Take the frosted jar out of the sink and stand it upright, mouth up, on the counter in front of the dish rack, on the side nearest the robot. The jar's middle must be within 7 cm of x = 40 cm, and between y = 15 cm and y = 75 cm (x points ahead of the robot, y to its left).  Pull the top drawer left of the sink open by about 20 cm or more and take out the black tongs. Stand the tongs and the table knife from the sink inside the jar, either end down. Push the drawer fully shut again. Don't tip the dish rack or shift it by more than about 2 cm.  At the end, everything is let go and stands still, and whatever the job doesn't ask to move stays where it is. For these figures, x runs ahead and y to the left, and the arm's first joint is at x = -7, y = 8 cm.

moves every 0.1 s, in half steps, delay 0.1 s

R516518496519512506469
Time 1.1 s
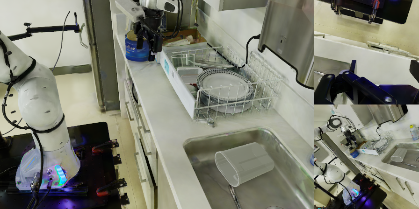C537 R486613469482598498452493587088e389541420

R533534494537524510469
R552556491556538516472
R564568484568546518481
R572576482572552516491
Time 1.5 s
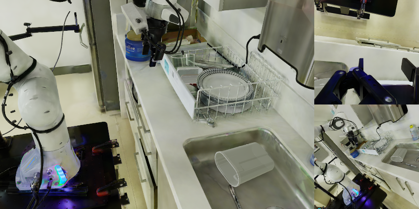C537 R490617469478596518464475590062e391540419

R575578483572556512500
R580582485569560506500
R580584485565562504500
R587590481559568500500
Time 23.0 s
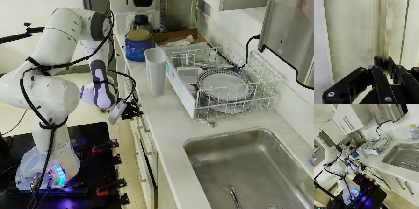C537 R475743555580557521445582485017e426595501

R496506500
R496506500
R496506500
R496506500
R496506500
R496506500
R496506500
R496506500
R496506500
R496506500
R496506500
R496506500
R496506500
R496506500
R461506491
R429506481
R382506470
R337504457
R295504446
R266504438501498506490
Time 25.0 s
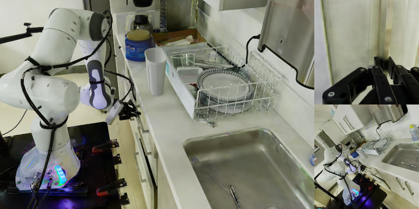C537 R469743553581555519447584486017e423595502

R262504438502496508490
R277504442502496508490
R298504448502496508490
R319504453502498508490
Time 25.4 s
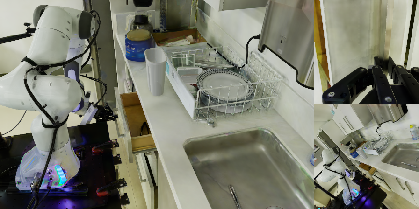C537 R438743545581555520447584485017e410594503

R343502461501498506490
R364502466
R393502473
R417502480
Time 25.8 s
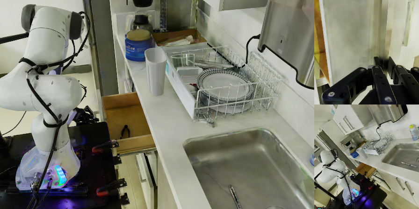C537 R415743539579557521445582484017e401594503

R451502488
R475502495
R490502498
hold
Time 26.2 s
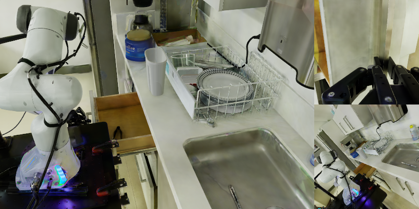C537 R407743537579558522445582484017e397595502

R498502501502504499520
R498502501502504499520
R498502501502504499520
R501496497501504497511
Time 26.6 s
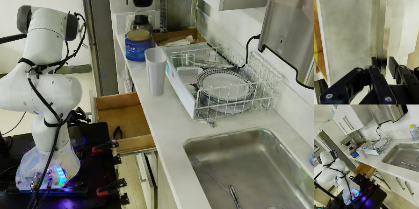C537 R406744537578558521444581484030e397595503

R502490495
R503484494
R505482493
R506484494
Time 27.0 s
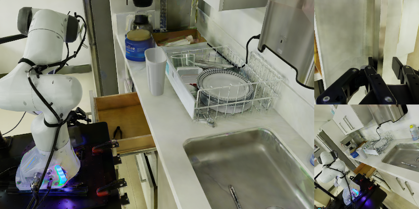C537 R406745538579558521444581485037e397597503

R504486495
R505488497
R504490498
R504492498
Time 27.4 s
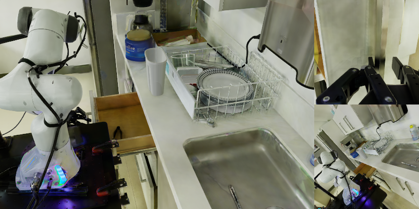C537 R406744537580557520445582485037e397597503

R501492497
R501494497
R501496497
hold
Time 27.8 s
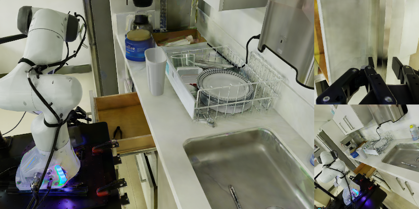C537 R407743537580557520445582485037e397596503

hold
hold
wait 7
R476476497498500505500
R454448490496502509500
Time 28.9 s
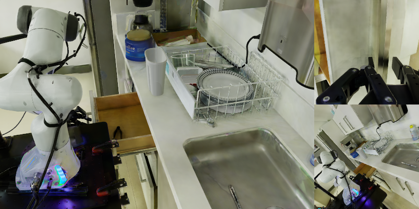C537 R407743537580557520445582485037e397594502

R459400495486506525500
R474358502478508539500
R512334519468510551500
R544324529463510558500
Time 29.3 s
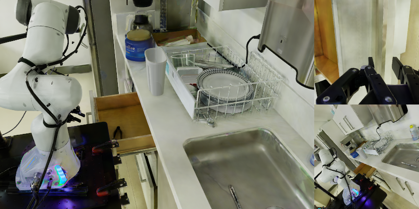C537 R399732536572568512434573484037e402584498

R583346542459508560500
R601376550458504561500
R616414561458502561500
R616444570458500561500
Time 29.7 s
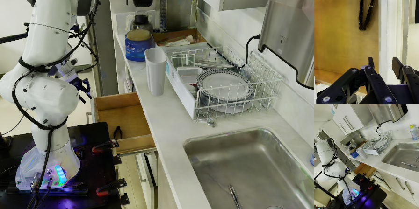C537 R411709544548587491413545479037e421563483

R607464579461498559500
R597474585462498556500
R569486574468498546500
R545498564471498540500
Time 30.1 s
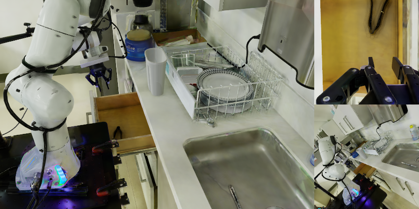C537 R431700552523593473404517477037e434563478

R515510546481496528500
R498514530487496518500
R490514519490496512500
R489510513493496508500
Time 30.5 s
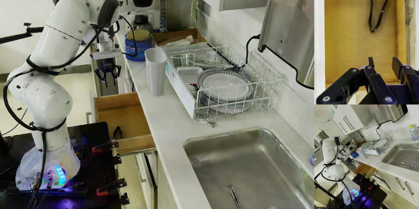C537 R436699558512593466403504477037e440569481

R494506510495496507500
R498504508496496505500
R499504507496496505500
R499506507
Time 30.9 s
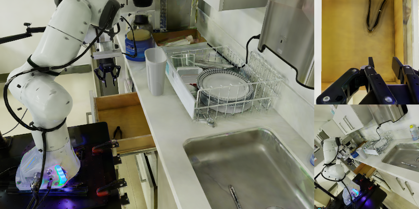C537 R435700559510593464403501475037e441571482

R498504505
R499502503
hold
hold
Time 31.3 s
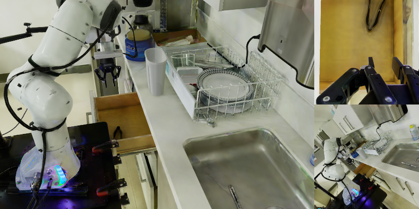C537 R435701559509593463403499474037e441573483

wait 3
R503498496
R503498496
R503498496
R503498496
R511528478495506498500
R519558458487512498500
R527596436479520495500
R530628423475526495500
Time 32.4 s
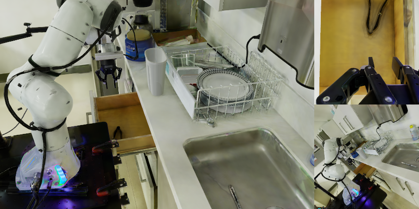C537 R437703556509591460403499476037e442575484

R527646418472528494500
R526652421472530494500
R521644437477526494500
R519636449484522495500
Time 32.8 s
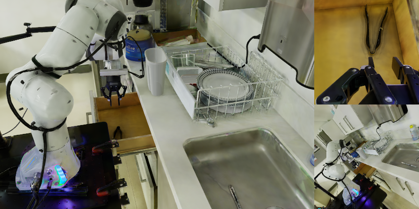C537 R442722542505584446401498488037e445584489

R511612469490514494500
R506592486495510496500
R501562502502506495500
R501538511503504494500
